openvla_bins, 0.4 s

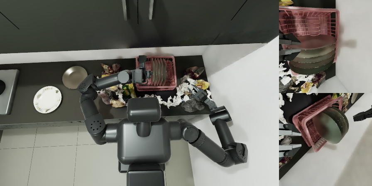R 403 -46 1091, -51 -65 57, 64 -73 -26, 22. L 80 -150 1061, 40 -20 89, 92 8 -39, 12. Camera 1238, 0 -30 -95

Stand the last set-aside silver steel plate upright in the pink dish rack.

128 128 128 128 128 128 52 33 130 126 191 115 154 29
